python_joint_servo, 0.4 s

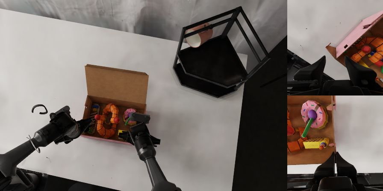R joints 37 96 -67 0 64 31, 259 -119 94, -1 -1 -100, 5 -100 1, 5. L joints -35 89 -61 -1 65 -78, 233 138 112, -1 0 -100, 70 -71 0, 60. Camera 122 -165 1272, 27 6 -96, 21 -98 0
right.servo_j([0.649, 1.684, -1.177, 0.009, 1.124, 0.542])
right.gripper.move(0.005)
left.servo_j([-0.619, 1.559, -1.070, -0.021, 1.138, -1.362])
left.gripper.move(0.060)

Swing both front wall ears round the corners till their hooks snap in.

right.gripper.move(0.000)
left.servo_j([-0.613, 1.577, -1.036, -0.025, 1.083, -1.344])
